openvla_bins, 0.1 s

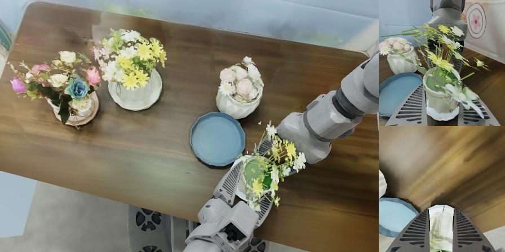R 185 90 635, -32 52 79, 68 71 -19, 56. L 143 120 590, 54 -45 71, 75 65 -16, 80. Camera 648, 6 -31 -95

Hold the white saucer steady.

128 128 128 128 128 128 118 128 128 129 128 128 128 82
